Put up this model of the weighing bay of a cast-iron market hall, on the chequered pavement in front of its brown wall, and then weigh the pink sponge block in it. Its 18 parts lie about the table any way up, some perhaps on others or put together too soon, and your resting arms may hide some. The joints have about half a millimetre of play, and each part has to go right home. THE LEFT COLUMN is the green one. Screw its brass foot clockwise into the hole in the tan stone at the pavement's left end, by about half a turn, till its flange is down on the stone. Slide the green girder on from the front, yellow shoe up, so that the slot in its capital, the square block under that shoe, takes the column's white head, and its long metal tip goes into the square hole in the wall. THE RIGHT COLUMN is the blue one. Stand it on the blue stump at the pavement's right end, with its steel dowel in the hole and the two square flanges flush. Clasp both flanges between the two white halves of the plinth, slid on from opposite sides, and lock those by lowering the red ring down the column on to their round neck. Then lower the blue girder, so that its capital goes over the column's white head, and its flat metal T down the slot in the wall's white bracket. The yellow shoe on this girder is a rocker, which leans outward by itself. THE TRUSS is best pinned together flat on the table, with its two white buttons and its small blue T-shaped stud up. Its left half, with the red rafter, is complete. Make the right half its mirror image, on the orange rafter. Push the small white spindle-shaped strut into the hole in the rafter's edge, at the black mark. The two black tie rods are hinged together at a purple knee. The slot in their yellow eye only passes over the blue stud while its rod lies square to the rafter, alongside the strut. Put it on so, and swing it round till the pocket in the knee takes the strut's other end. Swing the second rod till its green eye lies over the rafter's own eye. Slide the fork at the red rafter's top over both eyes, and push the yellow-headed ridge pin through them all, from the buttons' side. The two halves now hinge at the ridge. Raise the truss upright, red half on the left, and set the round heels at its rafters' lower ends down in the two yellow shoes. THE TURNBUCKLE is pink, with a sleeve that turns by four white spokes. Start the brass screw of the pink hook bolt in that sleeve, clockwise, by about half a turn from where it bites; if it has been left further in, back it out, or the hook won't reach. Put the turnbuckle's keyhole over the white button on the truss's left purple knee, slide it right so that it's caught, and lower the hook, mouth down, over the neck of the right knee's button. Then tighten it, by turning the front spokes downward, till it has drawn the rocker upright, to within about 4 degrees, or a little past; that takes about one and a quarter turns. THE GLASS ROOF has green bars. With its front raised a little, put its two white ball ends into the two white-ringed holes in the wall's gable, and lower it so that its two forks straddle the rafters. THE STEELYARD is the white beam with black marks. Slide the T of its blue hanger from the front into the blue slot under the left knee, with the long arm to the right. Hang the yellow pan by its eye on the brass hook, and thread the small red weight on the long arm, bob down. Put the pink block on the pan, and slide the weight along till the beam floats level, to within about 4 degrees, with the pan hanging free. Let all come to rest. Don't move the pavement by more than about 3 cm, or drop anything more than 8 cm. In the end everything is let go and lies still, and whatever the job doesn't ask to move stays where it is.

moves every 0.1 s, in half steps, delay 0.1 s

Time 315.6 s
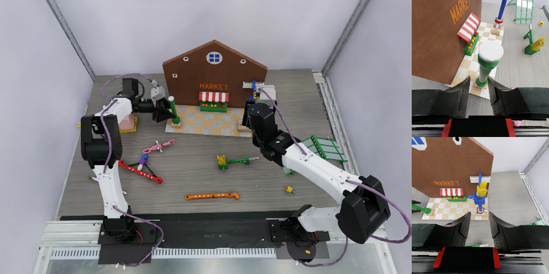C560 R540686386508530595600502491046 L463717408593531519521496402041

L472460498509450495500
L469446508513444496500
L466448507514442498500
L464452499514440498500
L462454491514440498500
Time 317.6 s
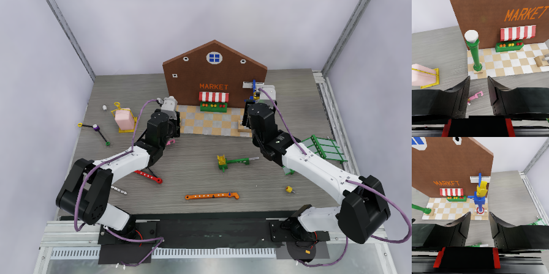C560 R540686386508530595600502491046 L463709393515538591598502483042

L494486489517458493500
L493486492517456493500
L492488496517462493500
L492488501513472494500
L489482506513480494500
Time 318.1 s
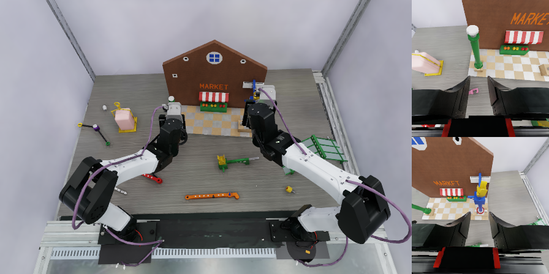C560 R540686386508530595600502491046 L464709390498534594600504501042

L492478509512486492500
L498480507512490492500
L501480508512494492500
L502480508510494493500
L504482507510496493500
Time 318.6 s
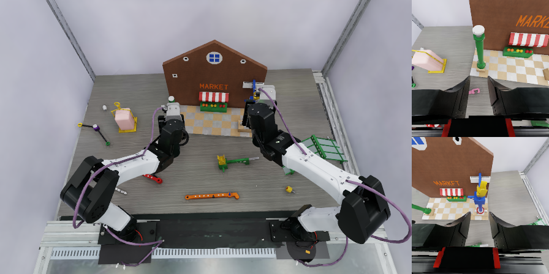C560 R540686386508530595600502491046 L463708390493532594600504506042

L502484506510496493500
L504484505510496493500
L504484505510496493500
L502486506508496493500
L502486506508496493500
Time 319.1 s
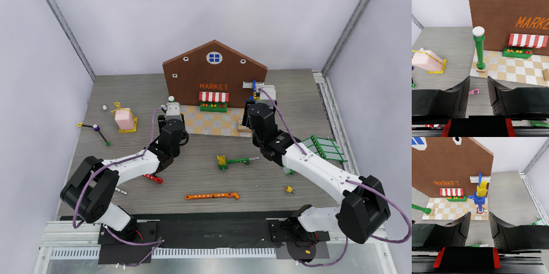C560 R540686386508530595600502491046 L463708391493532595600504506042

L502486506508496493500
L504486505508496493500
L504486505508496493500
L502486506508496493500
L502486506508496493500
L502486506508496493500
L504486505508496493500
L502486506508496493500
L501488504508496493500
L501488504507496496500
L501490504507496496500
L501490502505496496500
L503490501505496496500
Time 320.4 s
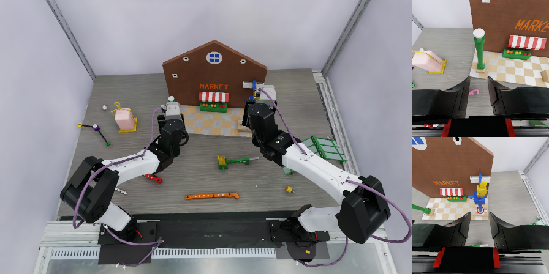C560 R540686386508530595600502491046 L463707391493531595600503507042

L503492501505496496500
L503492503505498496500
L503492503505498496500
L503492503505498496500
L503492503505498496500
L503492503505498496500
L503492503505498496500
L503492501505498496500
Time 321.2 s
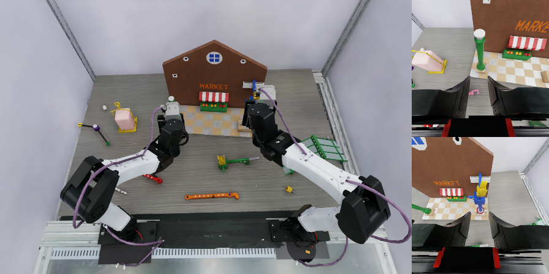C560 R540686386508530595600502491046 L463707391492530595600502507042

L503494501
hold
hold
hold
hold
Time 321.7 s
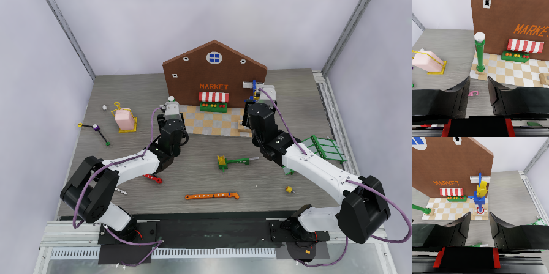C560 R540686386508530595600502491046 L463706391492529595600501508042

L510508499504486501500
L516514499509472501500
L523520501514460504500
L520512504518452503500
L509500510523444501500
L502496512525442498500
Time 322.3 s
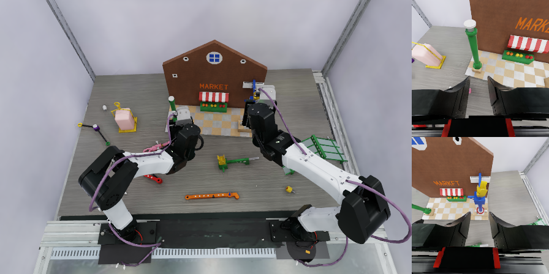C560 R540686386508530595600502491046 L469712391477524594597504522042

L488496521523448499500
L476500524517458501500
L470500524511468503500
L471496522507478502500
L471494522504484501500
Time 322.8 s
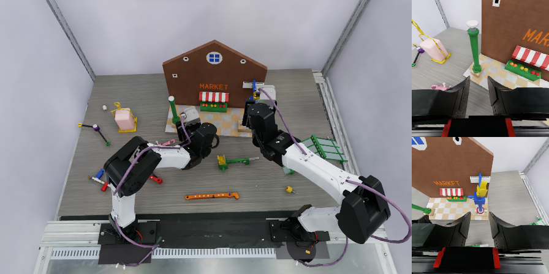C560 R540686386508530595600502491046 L471713395456514589590500544042

L469496521503490501500
L473500521501494502500
L477502520
L477506520496498506500
L482506516494498506500
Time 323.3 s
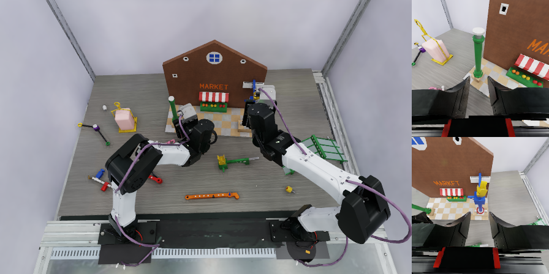C560 R540686386508530595600502491046 L468712398452512587587496549042

L487506513494500506500
L492504509494502506500
L494506506494502506500
L494506506494502506500
L494506506494502506500
L494508506494502506500
L494508506494502506500
L494508506492502507500
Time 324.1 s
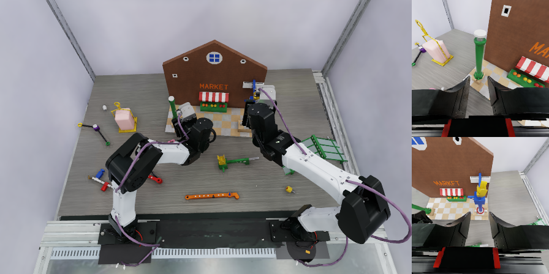C560 R540686386508530595600502491046 L467712399451511586586495550042

L494506506492502507500
L491506505492502509500
L491508505492502509500
L491508505492502509500
L491508505492502507500
L491510505492502507500
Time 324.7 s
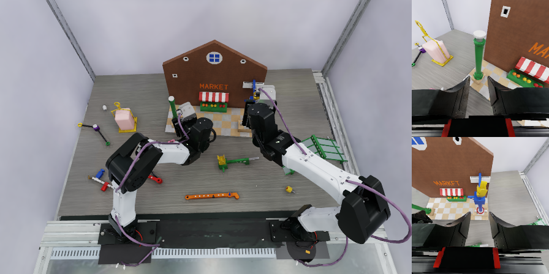C560 R540686386508530595600502491046 L467711400451511586586495550042

L491510505492502507500
L491510505492502507500
L491510505492502507500
L491510505492502507500
L492510502492502507500
L494508502494502506500
L498506501496502506500
hold
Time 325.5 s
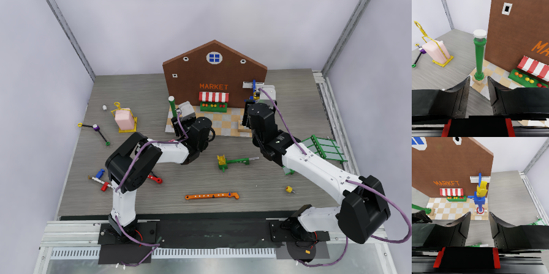C560 R540686386508530595600502491046 L466712400451512586587497550042

hold
hold
hold
hold
L491502511
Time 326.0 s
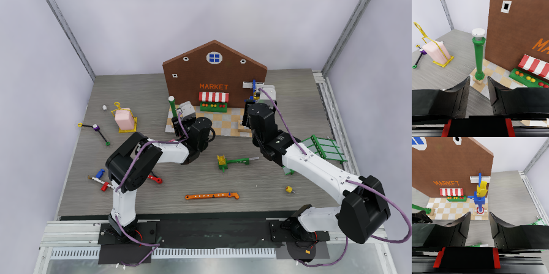C560 R540686386508530595600502491046 L466713400451512587587500549042

L484504522
L485504524501500502500
L487500525
L495496525
L500490521
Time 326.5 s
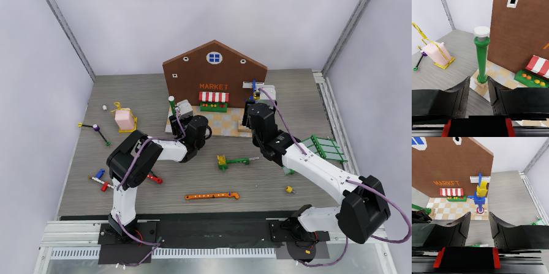C560 R540686386508530595600502491046 L463715403450513586587503550042

L499490521505502496500
L498492520
L499492517
L499492517
L500492519
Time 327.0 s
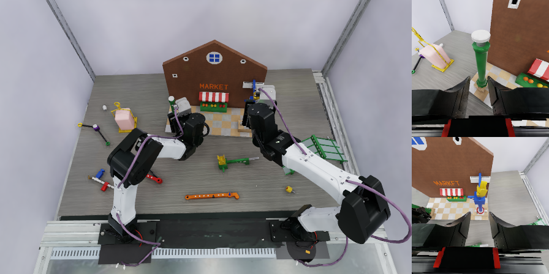C560 R540686386508530595600502491046 L461715406451513586587503549042

L499490517
L502492512
L502492508
L506492506
L506492504
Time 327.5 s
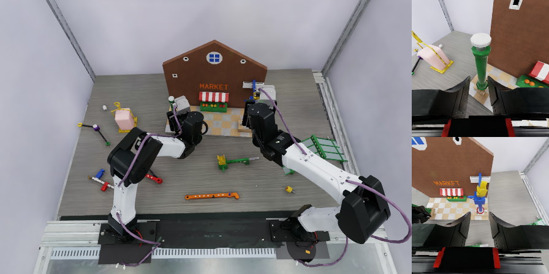C560 R540686386508530595600502491046 L460715408451513586587503549042

L506492504
L506490504
L506490504
L506490504
L506490504
L506490504
L505492503
L503494503
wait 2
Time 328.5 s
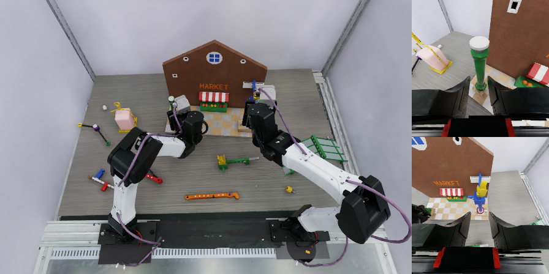C560 R540686386508530595600502491046 L461714409451512586587501549042

hold
L502498499500500500495
L502500499500500500495
L502500499500500500493
L499500498500500500493
L499500498500500500493
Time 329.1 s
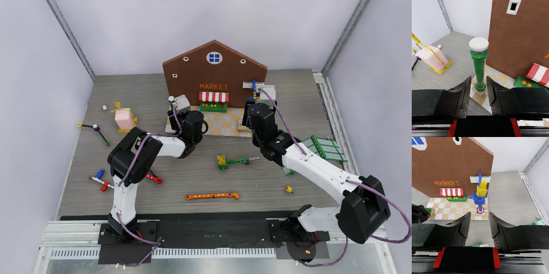C560 R540686386508530595600502491046 L461714409451512586587501549035

L501500497500500500493
L501500497500500500493
L499500498500500500493
L499500498500500500493
L499500498500500500493
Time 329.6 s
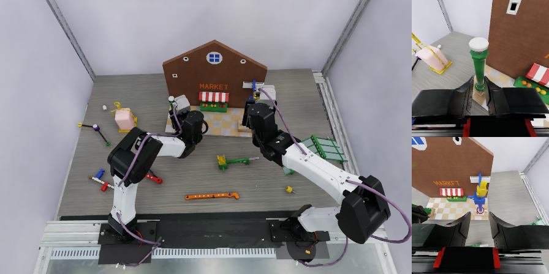C560 R540686386508530595600502491046 L461714409451512587587501549023

L501502497500500500493
L499500498500500500493
L499500498500498500495
L500502500498502501495
L500504500497506499506
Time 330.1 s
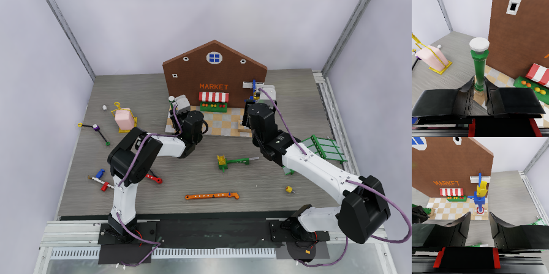C560 R540686386508530595600502491046 L461714409451512587587501549019

L500504500497514499500
L500504500497520499500
L500504500498526501500
L500504500498532501500
L502504499498534501500
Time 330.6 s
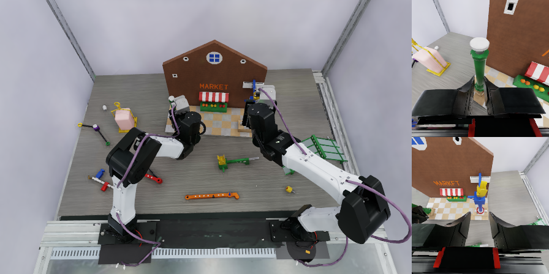C560 R540686386508530595600502491046 L461714409457512589590501544019

L502504499496536501500
L504504499496536501500
L504504499496538501500
L504504499496538501500
L504504499497538503500
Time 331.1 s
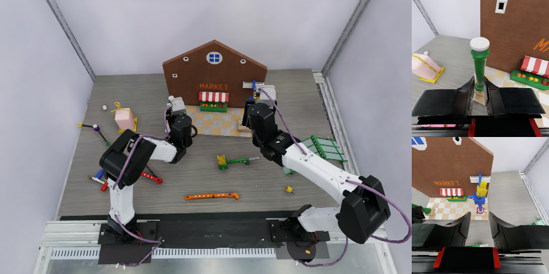C560 R540686386508530595600502491046 L461714409473512596596500527019

L504504501497538503500
L504504499497538503500
L506502498499538503500
L505502496499538503500
L504502494499536503500
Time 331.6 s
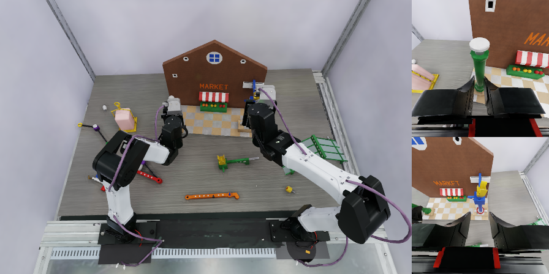C560 R540686386508530595600502491046 L462714410492512599600500508019

L506502494499536503500
L506502492499534503500
L506502492499532503500
L505500490499528503500
L503500489499524503500
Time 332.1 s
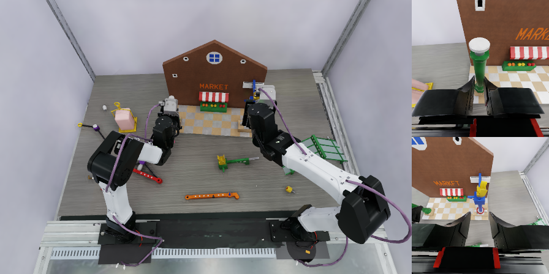C560 R540686386508530595600502491046 L462715411510512599600500490018

L503500489499516503500
L503500489499512503500
L501500489499508503500
L501500489498506501500
L501500489498506501500
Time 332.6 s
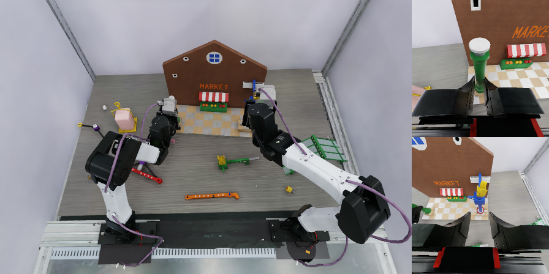C560 R540686386508530595600502491046 L463715411516513598599500484018

L501500489
L501500489
L501500489
L501500489
L501500489
L501500489
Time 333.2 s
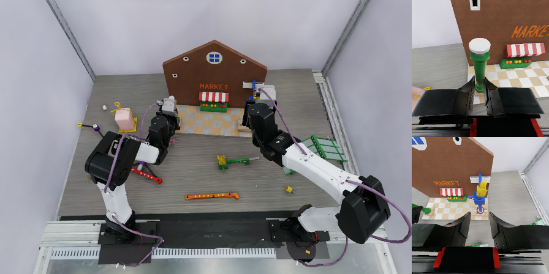C560 R540686386508530595600502491046 L463715410517513598598500482018

L499500492
L499500492
L499500492
L499500492
L500500494
L499500492
L500500494
L500500494
L500500494
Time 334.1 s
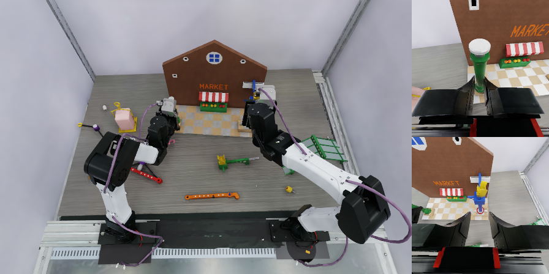C560 R540686386508530595600502491046 L463715410518513597598500481018

L500500494
L500500494
L501500496
L501500496
L501500496
L501500496
L501500496
L501500496
L499500496501502502500
L499500496501506502500
L501500496501512502500
L503500495501518502500
L503500495501524502500
L503500497501528502500
L505500496501530502500
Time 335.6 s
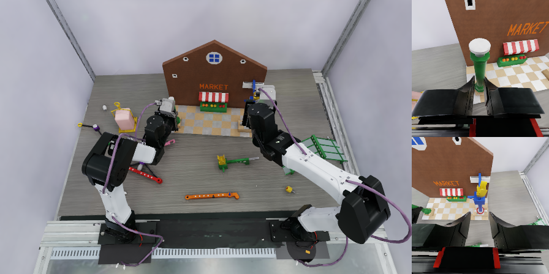C560 R540686386508530595600502491046 L463715410527513595596500473018

L505500496501530502500
L503500497501530502500
L503500497501532502500
L503500497501532502500
L506500498501532502500
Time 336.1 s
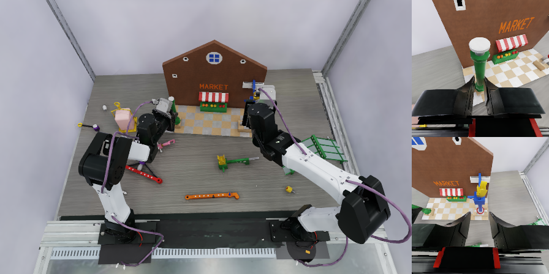C560 R540686386508530595600502491046 L463715409543513589590500457019

L506500500501532502500
L507500502501534502500
L507500502501534502500
L508500504503536501500
L508500504503536501500
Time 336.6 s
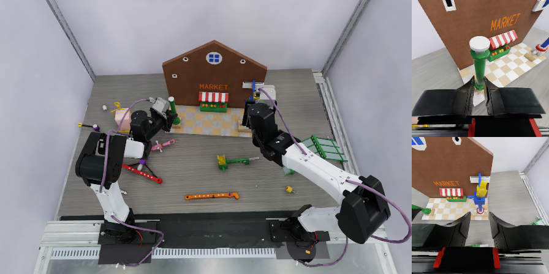C560 R540686386508530595600502491046 L463715408558515581581500442019

L510500505504536499500
L510500505502534499500
L510502505502532499500
L511502507502528499500
L511502507504524499500
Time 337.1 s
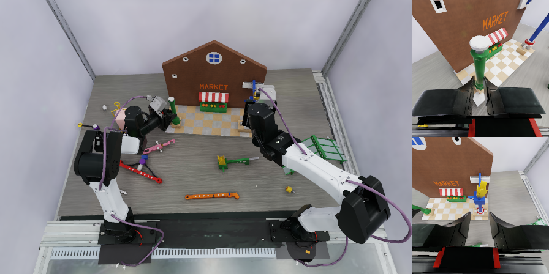C560 R540686386507530595600502491046 L463715407570515570571500429019

L511502507504518499500
L511502507502514499500
L509502508502512499500
L509500508502510499500
L509502508501510497500
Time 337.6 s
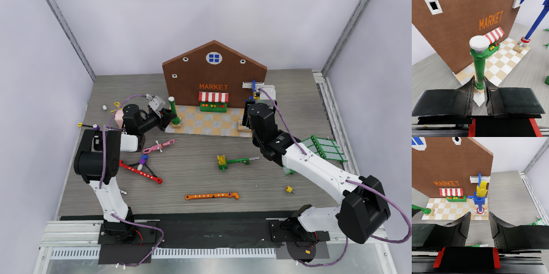C560 R540686386507530595600502491046 L463715407574514566566501425019

L509502508501508497500
L509502508501508497500
L509502508501508497500
L509502508501508497500
L509502508501508497500
L509500508502506499500
L509500508
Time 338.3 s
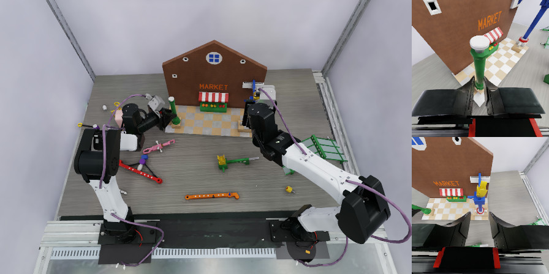C560 R540686386507530595600502491046 L463715407576514563564500423019

L505500509
L505500509
L505500509
L505500509
L505500509
L503500510
L503500510
L505500509
L505500509
L503500510
L505500509502500499500
L504500507502504499500
L504500507503510501500
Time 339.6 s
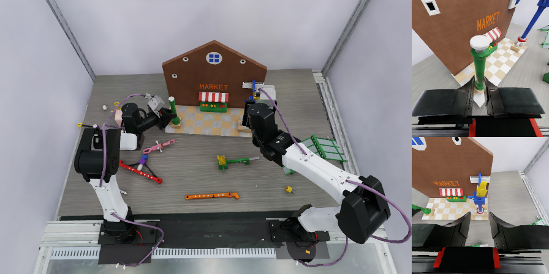C560 R540686386507530595600502491046 L463715407578513562562500422019

L504500507501514502500
L504500505501518502500
L504500505501520502500
L503500503501522502500
L503502503501522502500
